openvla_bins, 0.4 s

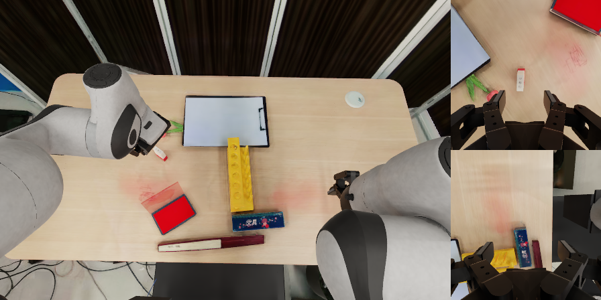R 233 137 552, -2 37 93, -5 93 -37, 85. L -226 -20 785, 0 36 93, -56 77 -30, 52. Camera 867, 0 -37 -93

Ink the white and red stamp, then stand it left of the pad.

128 128 128 128 128 128 255 128 129 133 127 128 127 156
